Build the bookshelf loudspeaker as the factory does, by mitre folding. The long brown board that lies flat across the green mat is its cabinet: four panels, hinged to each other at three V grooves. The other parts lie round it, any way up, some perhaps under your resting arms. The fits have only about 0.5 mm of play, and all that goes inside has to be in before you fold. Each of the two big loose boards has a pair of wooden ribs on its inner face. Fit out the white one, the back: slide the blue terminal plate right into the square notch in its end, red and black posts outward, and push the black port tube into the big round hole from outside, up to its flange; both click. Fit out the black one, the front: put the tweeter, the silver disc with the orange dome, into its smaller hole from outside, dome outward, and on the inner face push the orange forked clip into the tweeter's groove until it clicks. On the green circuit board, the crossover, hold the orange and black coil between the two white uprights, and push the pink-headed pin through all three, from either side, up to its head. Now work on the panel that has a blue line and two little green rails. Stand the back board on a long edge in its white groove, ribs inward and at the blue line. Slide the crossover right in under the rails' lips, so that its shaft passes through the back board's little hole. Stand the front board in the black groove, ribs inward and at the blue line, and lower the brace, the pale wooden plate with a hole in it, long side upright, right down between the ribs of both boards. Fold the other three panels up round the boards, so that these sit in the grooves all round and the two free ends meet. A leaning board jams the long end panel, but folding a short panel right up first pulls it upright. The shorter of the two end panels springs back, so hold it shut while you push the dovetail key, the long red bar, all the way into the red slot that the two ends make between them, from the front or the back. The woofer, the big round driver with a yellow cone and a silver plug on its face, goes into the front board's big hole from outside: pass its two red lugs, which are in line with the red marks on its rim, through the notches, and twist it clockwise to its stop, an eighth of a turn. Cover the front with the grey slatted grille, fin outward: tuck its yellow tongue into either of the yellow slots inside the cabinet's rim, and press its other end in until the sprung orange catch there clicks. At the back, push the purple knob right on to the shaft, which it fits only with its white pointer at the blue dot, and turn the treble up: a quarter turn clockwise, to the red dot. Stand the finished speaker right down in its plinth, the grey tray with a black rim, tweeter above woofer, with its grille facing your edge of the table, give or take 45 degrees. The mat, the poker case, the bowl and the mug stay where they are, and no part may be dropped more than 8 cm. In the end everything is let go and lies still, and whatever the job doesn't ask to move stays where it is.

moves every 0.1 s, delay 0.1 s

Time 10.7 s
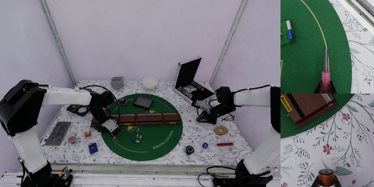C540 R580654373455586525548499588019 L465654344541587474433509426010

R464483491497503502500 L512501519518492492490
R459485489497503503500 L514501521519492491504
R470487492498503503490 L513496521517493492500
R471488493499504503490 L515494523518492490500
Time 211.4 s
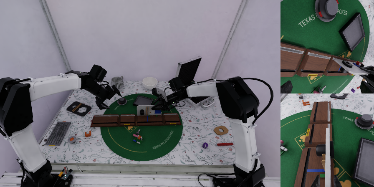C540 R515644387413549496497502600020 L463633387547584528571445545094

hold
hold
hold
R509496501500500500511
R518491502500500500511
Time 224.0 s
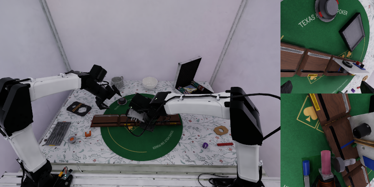C540 R508642359490590543531462587019 L463633387547584528571445545095

R519498525497474501490
R516503523498476502490
R513508526501476504490
R509512526503476506490
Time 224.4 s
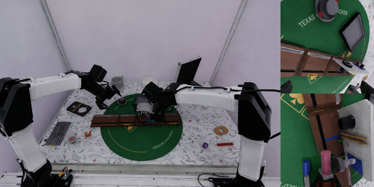C540 R518640368486591538515464592019 L463633387547584528571445545095

R502511518503479506490
R495514514503484507490
R488515510504488508490
R486514505503491507490
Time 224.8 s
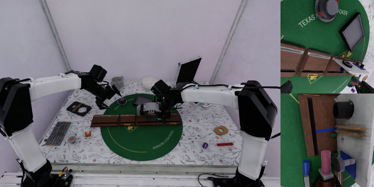C540 R524645374481591537502463593019 L463633387547584528571445545095

R487516503502493507490
R486514503501495506490
R487517503501496506490
R489516502500496505490
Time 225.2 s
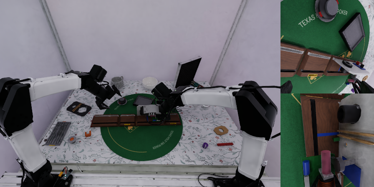C540 R523647375477590538499461592019 L463633387547584528571445545095

R489518501499497505490
R490520500499497504490
R491522500499497504490
R492524500498497503490
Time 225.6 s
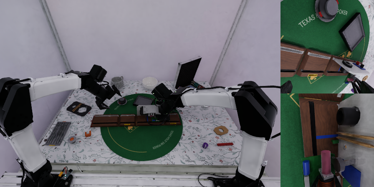C540 R522649375476589539499460591019 L463633387547584528571445545095

R492525500498497503490
R491522500498497503490
R492519500498497503490
R492516499498497503490
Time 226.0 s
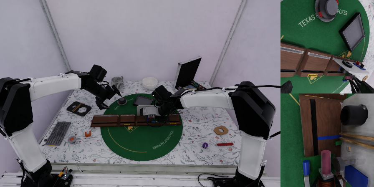C540 R522651375476589539499460592019 L463633387547584528571445545095

R492515499498497503490
R492515499498497503490
R493515499498497503490
R494514499498498502490
